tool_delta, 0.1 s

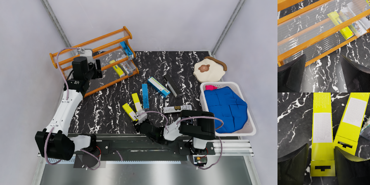R -29 918 329, -59 38 72, 78 2 63, 48. L -268 682 551, -1 44 90, 100 0 1, 68. Camera 941, -2 86 51, 100 2 0

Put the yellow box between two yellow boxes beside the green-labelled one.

R510501497500500501481 L502501499499501500501
